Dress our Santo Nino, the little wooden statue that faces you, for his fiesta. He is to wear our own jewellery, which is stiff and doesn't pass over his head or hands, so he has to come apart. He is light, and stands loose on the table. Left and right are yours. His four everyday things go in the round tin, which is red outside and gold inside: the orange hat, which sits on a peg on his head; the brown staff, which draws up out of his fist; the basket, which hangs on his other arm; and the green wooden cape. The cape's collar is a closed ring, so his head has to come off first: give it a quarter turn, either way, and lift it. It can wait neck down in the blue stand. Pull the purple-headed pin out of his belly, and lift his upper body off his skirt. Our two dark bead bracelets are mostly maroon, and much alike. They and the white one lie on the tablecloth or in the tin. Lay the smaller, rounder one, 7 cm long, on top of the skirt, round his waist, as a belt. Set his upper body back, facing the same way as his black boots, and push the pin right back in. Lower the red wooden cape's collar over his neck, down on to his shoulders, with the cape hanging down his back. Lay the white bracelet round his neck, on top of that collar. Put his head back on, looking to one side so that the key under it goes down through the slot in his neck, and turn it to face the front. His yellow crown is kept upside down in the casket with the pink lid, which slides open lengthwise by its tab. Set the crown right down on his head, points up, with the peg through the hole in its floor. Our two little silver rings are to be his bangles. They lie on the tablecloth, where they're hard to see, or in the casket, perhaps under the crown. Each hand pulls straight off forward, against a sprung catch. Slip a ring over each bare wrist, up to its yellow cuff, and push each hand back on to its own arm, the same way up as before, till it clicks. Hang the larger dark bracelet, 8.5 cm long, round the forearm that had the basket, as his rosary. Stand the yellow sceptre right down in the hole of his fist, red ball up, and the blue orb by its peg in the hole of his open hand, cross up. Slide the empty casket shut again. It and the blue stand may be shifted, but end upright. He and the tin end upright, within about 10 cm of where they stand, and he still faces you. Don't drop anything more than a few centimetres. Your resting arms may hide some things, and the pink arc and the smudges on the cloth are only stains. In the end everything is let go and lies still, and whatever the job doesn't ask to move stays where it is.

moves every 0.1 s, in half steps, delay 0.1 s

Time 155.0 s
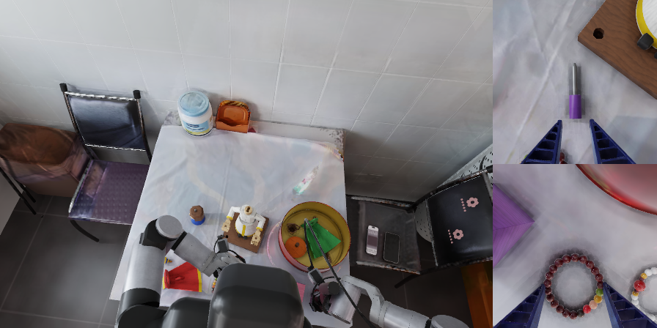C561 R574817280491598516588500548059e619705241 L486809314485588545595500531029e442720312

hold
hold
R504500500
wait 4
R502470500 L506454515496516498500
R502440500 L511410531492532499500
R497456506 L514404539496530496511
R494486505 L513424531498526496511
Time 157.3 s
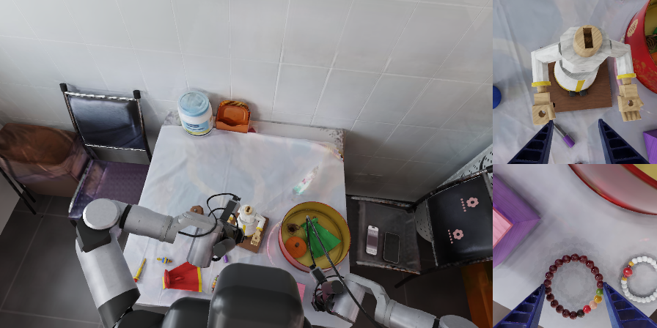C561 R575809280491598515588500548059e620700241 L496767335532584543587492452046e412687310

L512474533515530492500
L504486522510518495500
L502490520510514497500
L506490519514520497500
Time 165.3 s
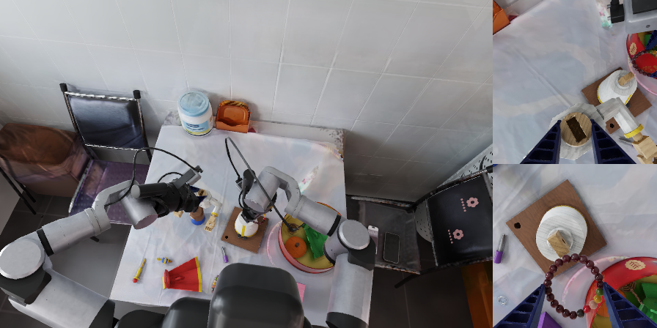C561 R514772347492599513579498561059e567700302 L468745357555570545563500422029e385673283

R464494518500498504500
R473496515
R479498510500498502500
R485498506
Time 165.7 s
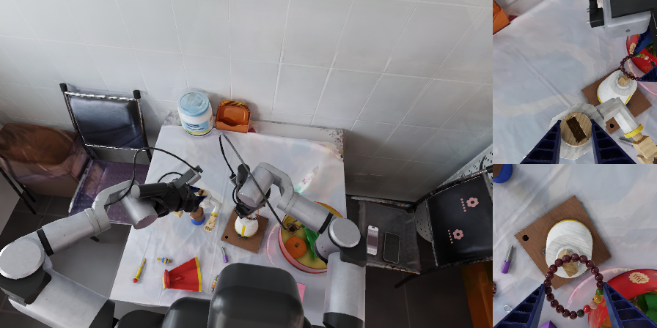C561 R508771351490598514578500562059e562700303 L468745357555570545563500422029e385673283

R492506503
R496512500
R498514500
R500514500
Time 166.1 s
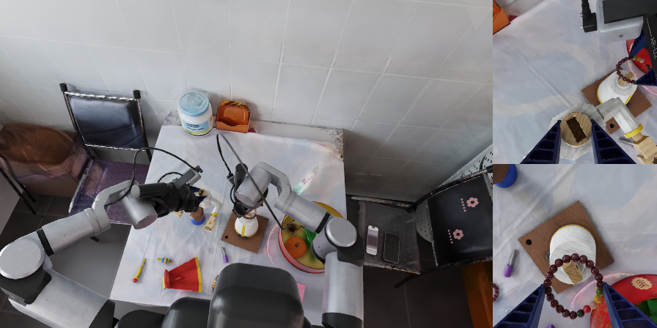C561 R507772351489598514578500562059e560700303 L468745357555570545563500422029e385673283

R500514500
R500514500
R500510498
R500506498
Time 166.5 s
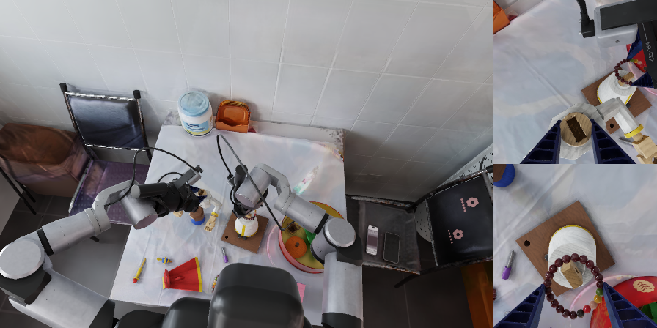C561 R507774351489598514578500562059e560701303 L468745357555570545563500422029e385673283

hold
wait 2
R498514498
R496524498500500502500
R500534498
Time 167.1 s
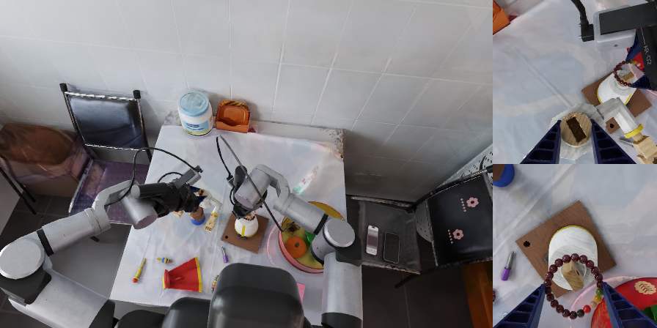C561 R506777351488598514578500562059e560703302 L468745357555570545563500422029e385673283

R502536498
R500532498
R500518498
R502514500
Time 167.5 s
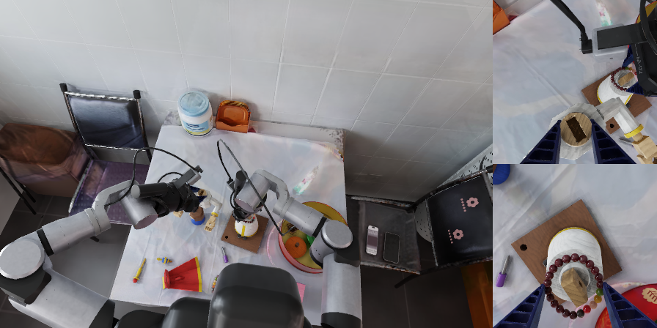C561 R506782351488598514578501562059e559706302 L468745357555570545563500422029e385673283

R502516500
R502516500
R500514500
R500512500
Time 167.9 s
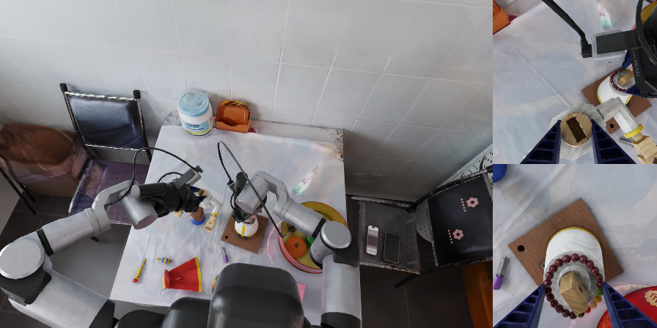C561 R506785351488598514578501562059e559707302 L468745357555570545563500422029e385673283

R500514498
R502514500
R502510500
R502504500500500500514
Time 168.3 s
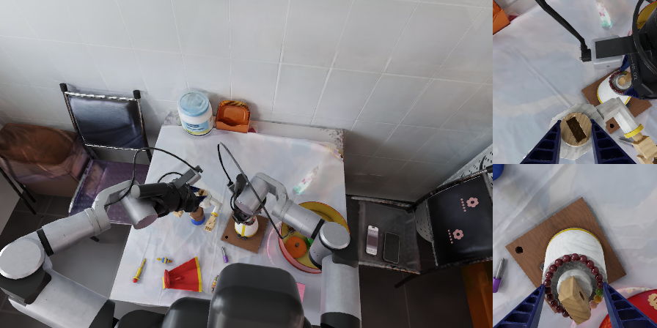C561 R506787351488598514578501562059e559708301 L468745357555570545563500422029e385673283

R500502500500500500510
R500502500498500500505
hold
hold
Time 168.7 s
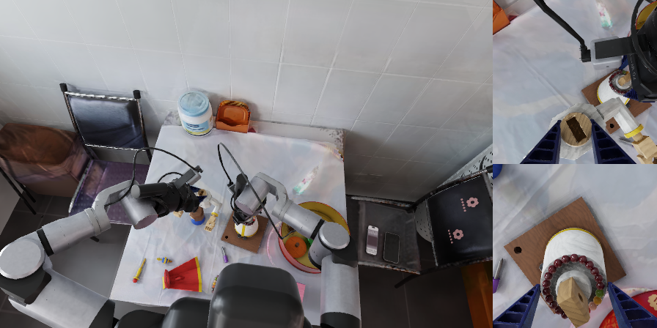C561 R506788351488598514578501562069e559708301 L468745357555570545563500422029e385673283

hold
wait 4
R500470500500500498494
R500440500500500498494
R500424504
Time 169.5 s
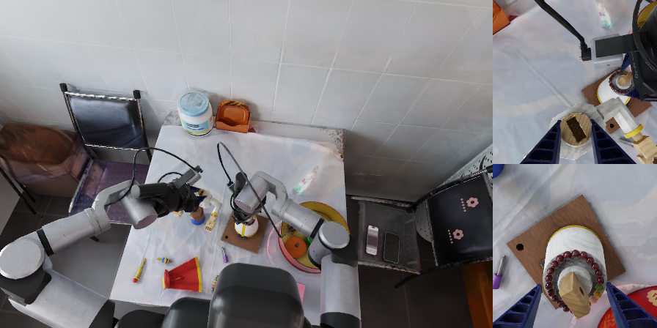C561 R506782350489599513578501562063e558706302 L468745357555570545563500422029e385673283

R502454502
R505460491499502486500
R510454479491506471500
R499452474498504478494 L515494527498500504490
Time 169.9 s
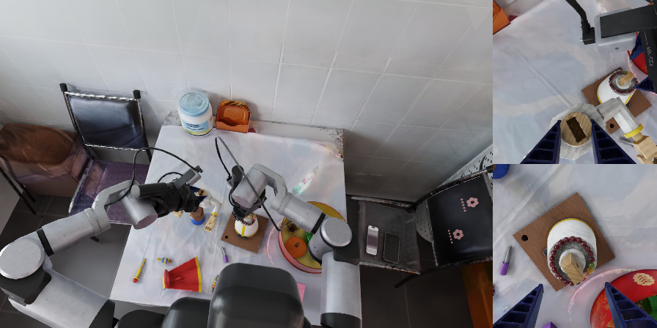C561 R507772348499600510579495561063e557700303 L468745357555570545563500422029e387674285

R499464470505502489494 L528486551497502506490
R498470466507498493488 L533478563497502506490
R493480475511496505488 L529478563497500506490
R492492481512494515493e560488496 L535478563497502506490
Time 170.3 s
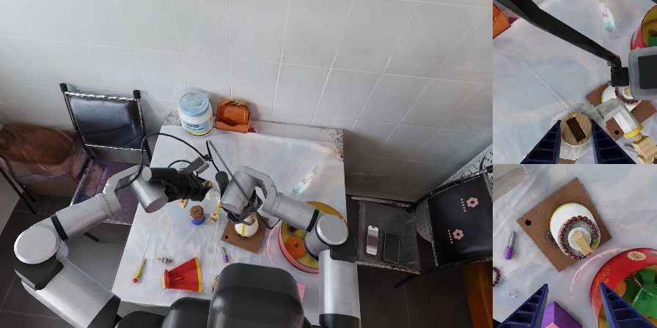C561 R505765342502599515579489560048e557696303 L475742367552575541562501421029e394675294

R494498483512494519500e564490493 L533478561499502506490
R492502479512494519491 L536476557498500504490
R492506479510494521494 L542474554498500504490
R490504479510494521495 L543474550
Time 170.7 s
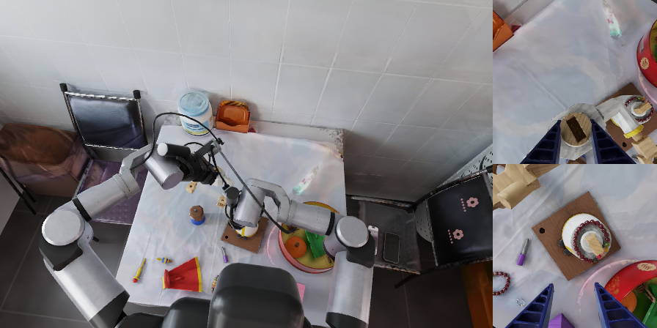C561 R503765338487597522578496563040e569696301 L483738379550577539560502420029e404676303

R485512475512498521500 L550476521502496496490
R481520468512500523500 L559478492503494490490e511506509
R485520469508500519500 L552484480505500491490e502508504
R486534465507506513494 L541506466505500493490
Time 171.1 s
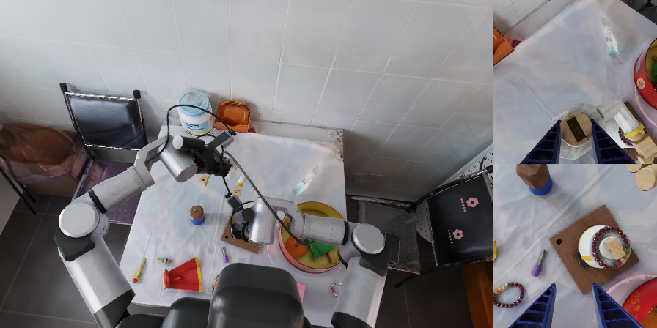C561 R500768333472591530578503562038e578702298 L494733380553574542562500422029e409676307

R482550462509512509494 L533524454504498496490
R479558452507510507500 L534534442502500496490
R477556452505512506500e485564488 L529538447
R479560454502514502500e475566489 L524544445502502502490
